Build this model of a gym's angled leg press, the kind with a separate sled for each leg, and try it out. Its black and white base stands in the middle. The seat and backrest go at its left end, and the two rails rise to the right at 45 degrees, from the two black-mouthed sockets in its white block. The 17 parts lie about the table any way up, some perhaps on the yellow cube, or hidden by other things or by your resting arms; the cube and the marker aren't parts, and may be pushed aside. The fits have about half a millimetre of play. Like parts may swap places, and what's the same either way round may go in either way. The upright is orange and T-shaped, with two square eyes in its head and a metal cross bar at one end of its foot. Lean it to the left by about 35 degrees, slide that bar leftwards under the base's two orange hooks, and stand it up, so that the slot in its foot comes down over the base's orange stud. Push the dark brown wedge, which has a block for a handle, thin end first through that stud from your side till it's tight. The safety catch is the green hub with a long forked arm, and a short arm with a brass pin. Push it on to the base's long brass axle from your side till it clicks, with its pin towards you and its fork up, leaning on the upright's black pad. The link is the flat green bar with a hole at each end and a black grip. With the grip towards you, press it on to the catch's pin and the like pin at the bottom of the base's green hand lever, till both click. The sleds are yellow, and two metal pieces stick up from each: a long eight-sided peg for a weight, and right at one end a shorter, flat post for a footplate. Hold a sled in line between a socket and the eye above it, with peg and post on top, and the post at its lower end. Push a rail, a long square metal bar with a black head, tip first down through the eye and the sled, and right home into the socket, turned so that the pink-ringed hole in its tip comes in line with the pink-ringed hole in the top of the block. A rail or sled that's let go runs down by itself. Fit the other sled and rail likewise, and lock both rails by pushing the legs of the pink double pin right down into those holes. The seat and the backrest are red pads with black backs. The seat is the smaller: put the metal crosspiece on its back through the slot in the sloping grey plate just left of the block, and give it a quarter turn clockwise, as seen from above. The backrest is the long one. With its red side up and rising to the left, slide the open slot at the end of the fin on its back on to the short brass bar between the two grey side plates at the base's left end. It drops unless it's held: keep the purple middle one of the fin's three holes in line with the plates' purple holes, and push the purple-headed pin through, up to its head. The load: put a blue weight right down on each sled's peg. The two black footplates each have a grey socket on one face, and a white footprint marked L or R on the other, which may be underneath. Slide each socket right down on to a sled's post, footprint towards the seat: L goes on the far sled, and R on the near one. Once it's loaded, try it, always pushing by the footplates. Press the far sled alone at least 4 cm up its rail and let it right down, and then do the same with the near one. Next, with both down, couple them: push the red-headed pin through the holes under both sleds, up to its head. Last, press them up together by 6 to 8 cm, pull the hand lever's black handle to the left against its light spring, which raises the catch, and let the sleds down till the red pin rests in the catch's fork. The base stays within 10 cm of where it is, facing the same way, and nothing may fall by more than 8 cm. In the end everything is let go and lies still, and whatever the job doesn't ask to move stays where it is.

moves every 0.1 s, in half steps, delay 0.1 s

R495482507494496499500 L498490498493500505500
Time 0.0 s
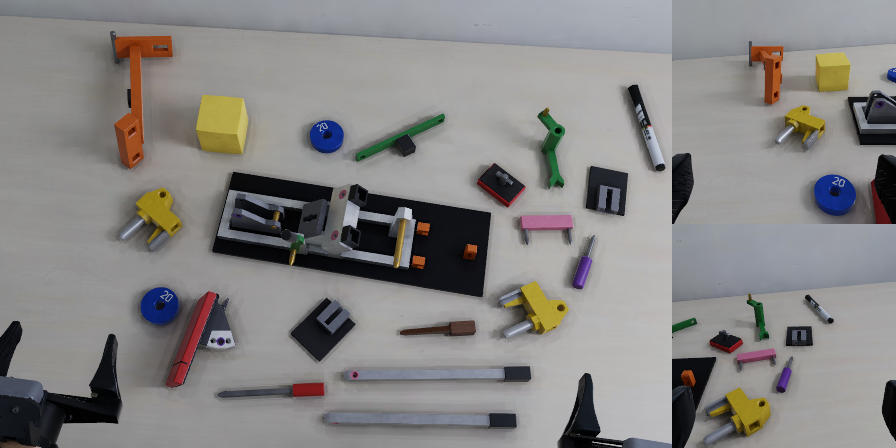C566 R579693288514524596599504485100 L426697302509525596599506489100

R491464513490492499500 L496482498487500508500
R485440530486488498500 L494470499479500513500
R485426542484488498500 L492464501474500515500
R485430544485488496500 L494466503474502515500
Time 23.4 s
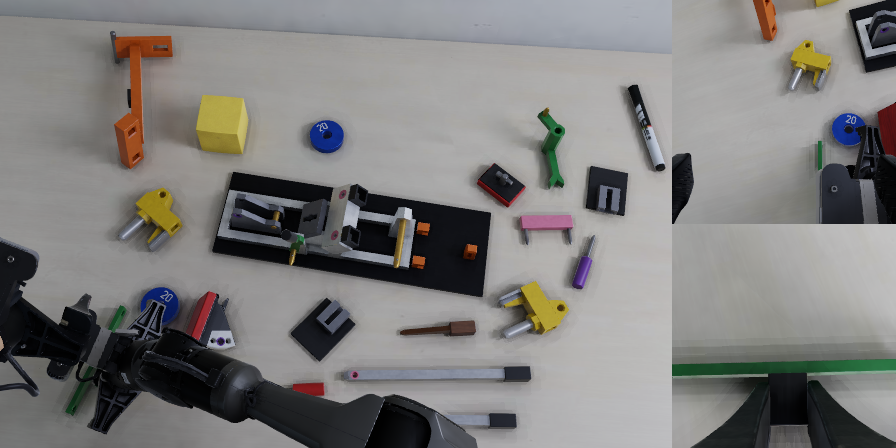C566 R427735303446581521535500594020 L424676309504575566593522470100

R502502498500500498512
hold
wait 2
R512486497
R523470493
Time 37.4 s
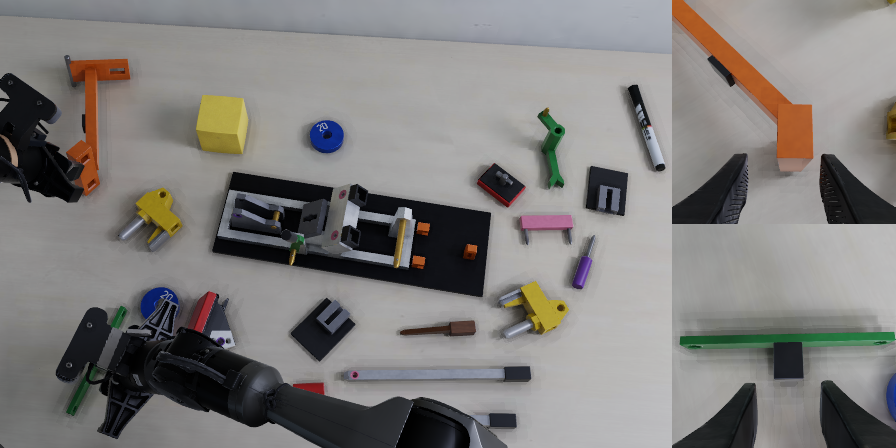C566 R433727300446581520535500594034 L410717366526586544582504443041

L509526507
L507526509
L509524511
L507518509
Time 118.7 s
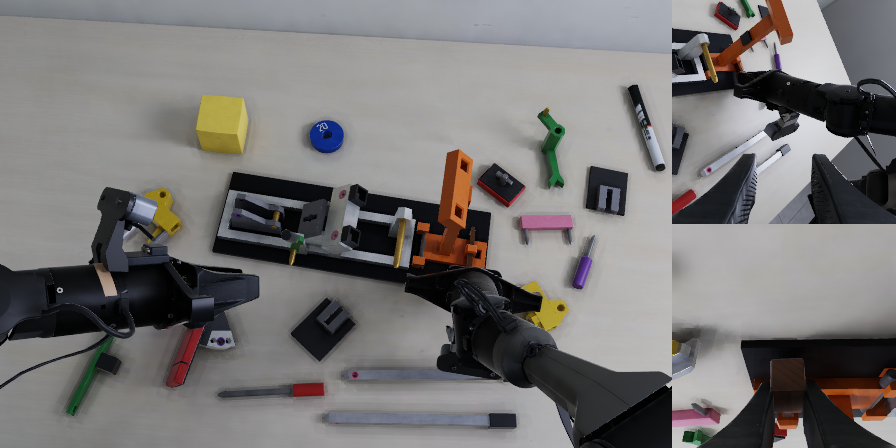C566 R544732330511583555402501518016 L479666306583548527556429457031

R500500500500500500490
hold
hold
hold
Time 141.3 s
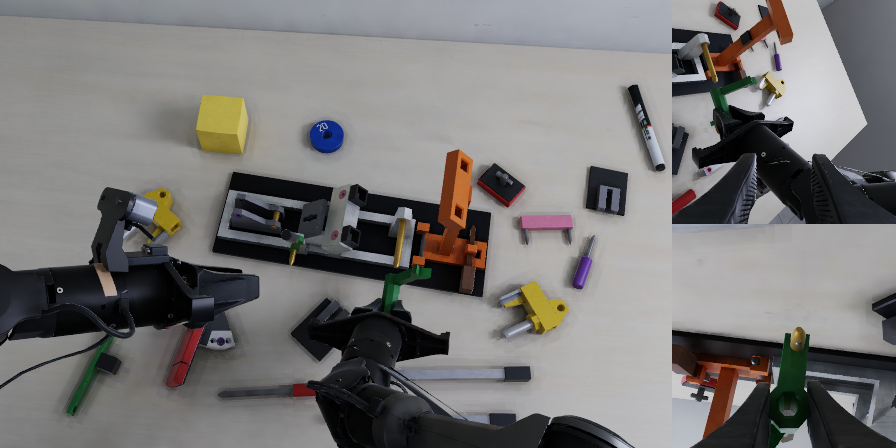C566 R517725318522571567403515516020 L479666306583548527556429457031

R503490506
R503492506
R503492506
R503492506
R503492506
R503492506
R502492504
R500492502
R500494502
R500494502
R502494502
R502494502
R502494502
R500494500
R500494500
R500496500
R500496500
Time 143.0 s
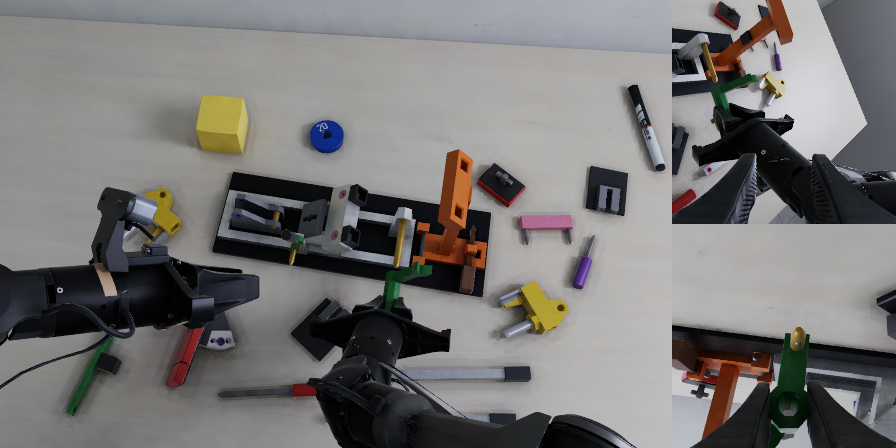C566 R518725318523570568403516516020 L479666306583548527556429457031

R500496500
R500496500
R500496500
R500496500
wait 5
R500500502
R501500506
R501500508
R501500510
R501500506
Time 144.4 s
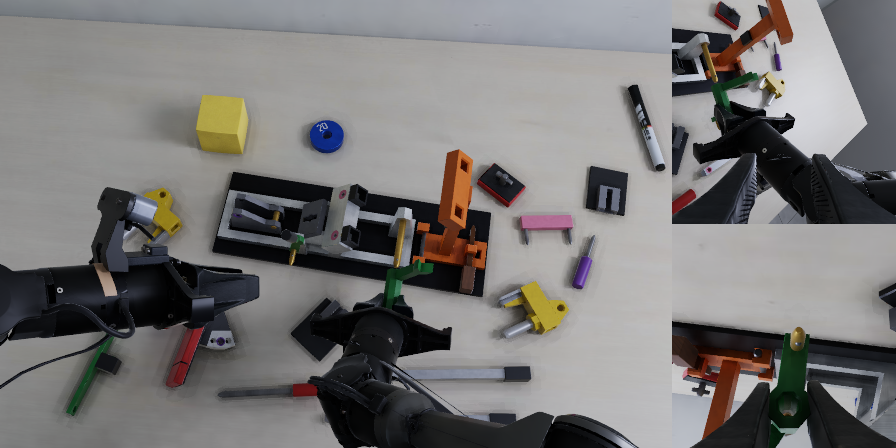C566 R518724319523570568403516517020 L479666306583548527556429457031

R500502504
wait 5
R498502500
R496502500
R496502500
hold
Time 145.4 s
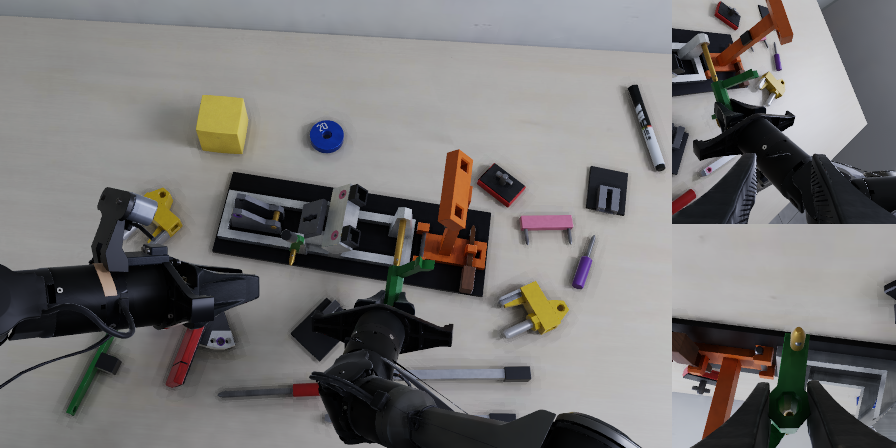C566 R518724320523570568403516516020 L479666306583548527556429457031

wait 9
R502504498
R502504498
R502504498
R502504498
R502504498
hold
hold
hold
hold
R502500502
R502500504
R503500506
R505500507
R503500508500502500490
R503500508
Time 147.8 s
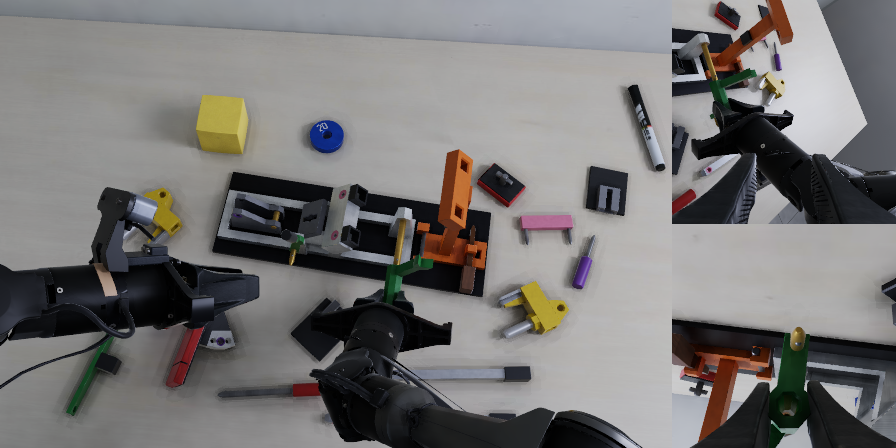C566 R518724320522570568403515516020 L479666306583548527556429457031

R501498506
R499496506
R499498506
R501498506
R501496506
R501498506
R501498506
R501498506
R498498504
R500498504
R500498504
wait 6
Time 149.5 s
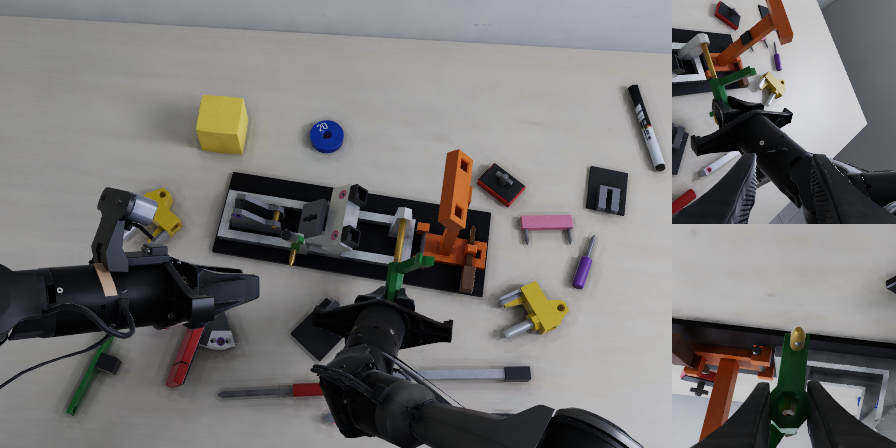C566 R518724321523570568403515517020 L479666306583548527556429457031

R500500504
R501500506
R501500508
R501500508
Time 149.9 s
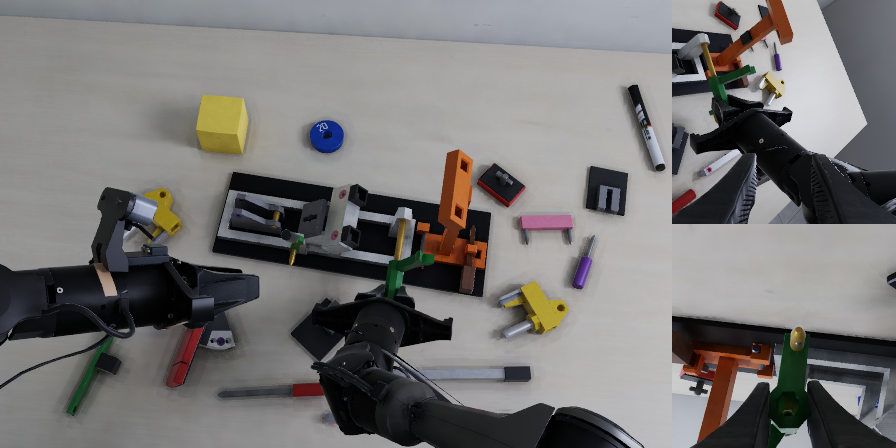C566 R518724322523570568403515517020 L479666306583548527556429457031

R501500508
R501500510
R501500512
R502502514
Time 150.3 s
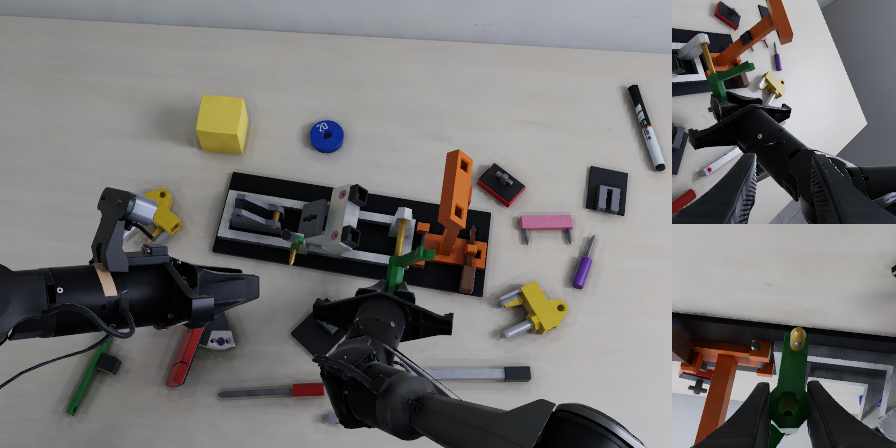C566 R519724323523570568403515517020 L479666306583548527556429457031

R502500516
R502500516
R501500512
R501500512
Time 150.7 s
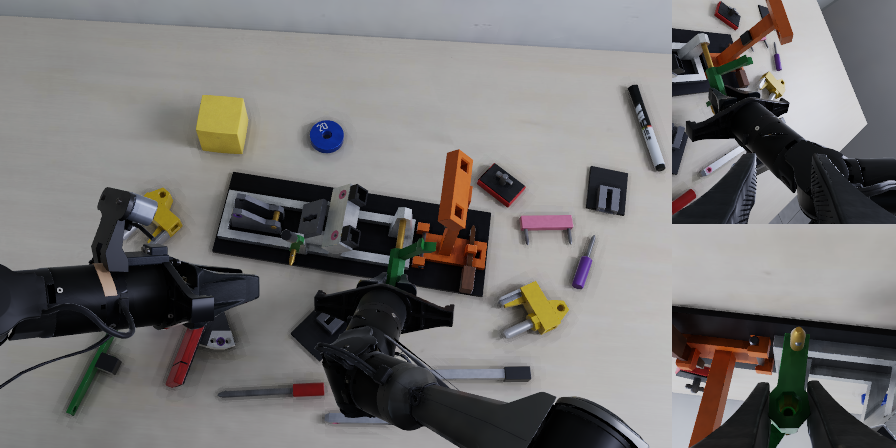C566 R519724326523570568403515517020 L479666306583548527556429457031

R502500514
R502500514
R502500514
R502500514
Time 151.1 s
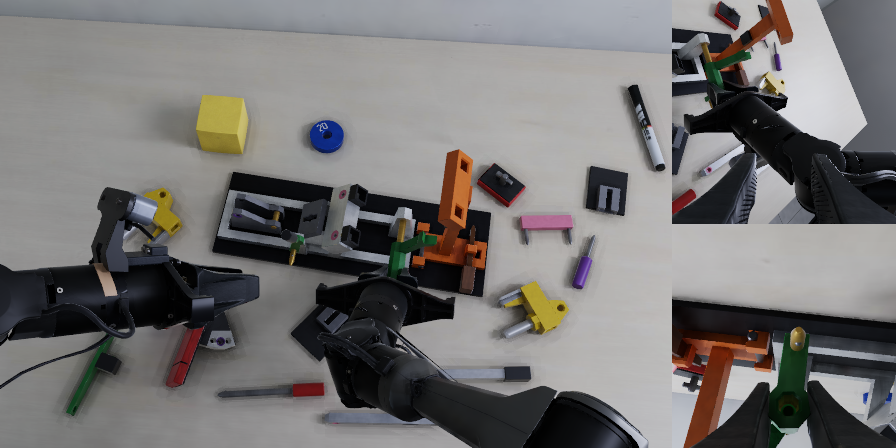C566 R519724328523570568403515517020 L479666306583548527556429457031

R501502512
R502500514
R502500514
R501500512
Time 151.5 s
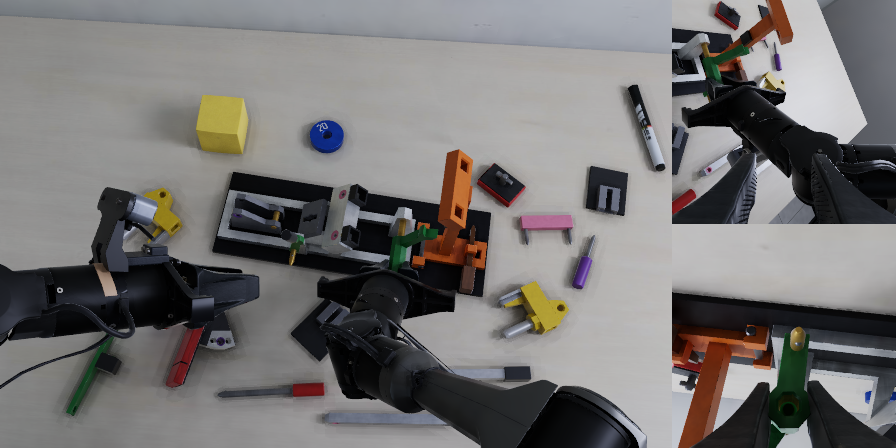C566 R520724330523570568403515517020 L479666306583548527556429457031

R502500514
R502500516
R501500512
R501500512
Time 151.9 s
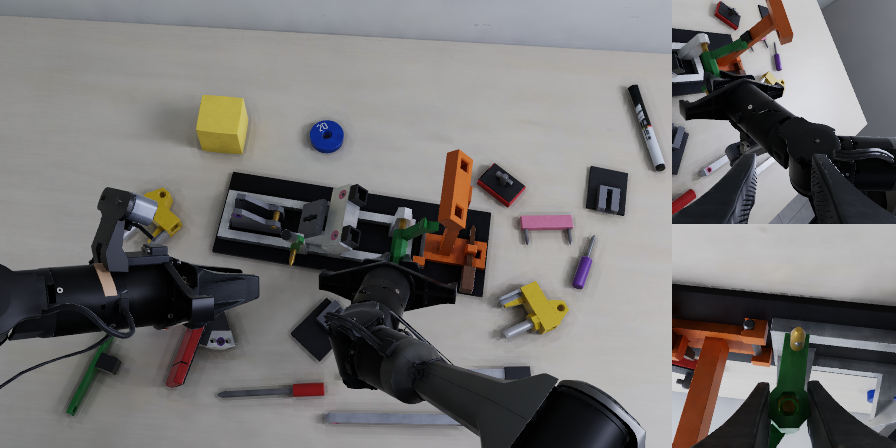C566 R520724333523570567403515517020 L479666306583548527556429457031

R502500514
R502500514
R502500514
R502500514
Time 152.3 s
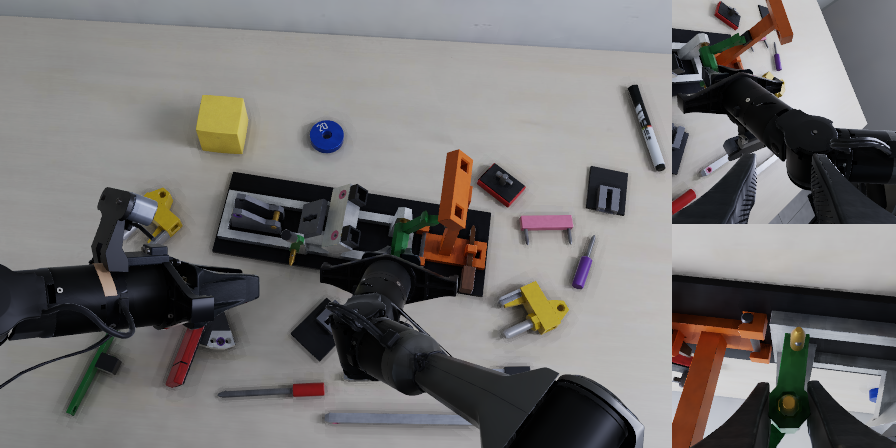C566 R521724335523570567403515517020 L479666306583548527556429457031

R501500512
R501500512
R501500512
R502500516
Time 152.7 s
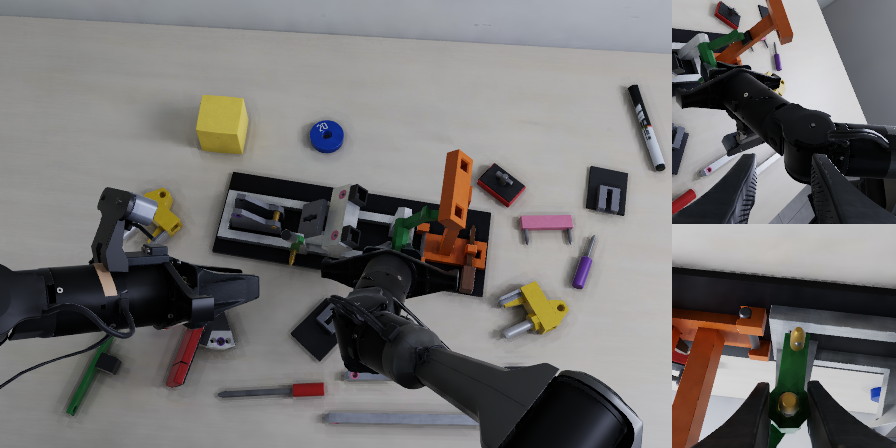C566 R521724336523570567403515517020 L479666306583548527556429457031

R502500520
R500500500
hold
hold
